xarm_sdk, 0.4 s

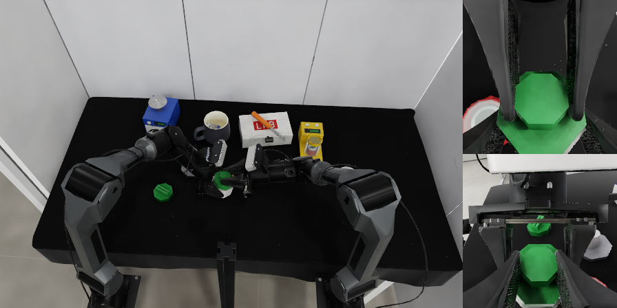R 275 9 127, 7 95 -31, 99 -12 -12, 30. L 272 23 85, -16 -62 -77, -99 12 11, 62. Camera -243 -19 961, 58 1 -81, 2 -100 0
right.set_servo_cartesian([275.0, 8.6, 127.0, -158.7, -70.8, 63.2])
right.set_gripper_position(253)
left.set_servo_cartesian([271.5, 23.0, 84.6, 172.1, -38.9, -91.9])
left.set_gripper_position(527)

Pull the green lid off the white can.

right.set_servo_cartesian([276.0, 3.1, 148.1, -158.8, -70.8, 63.0])
right.set_gripper_position(189)
left.set_servo_cartesian([271.0, 22.5, 84.1, 171.7, -38.9, -91.5])
left.set_gripper_position(434)
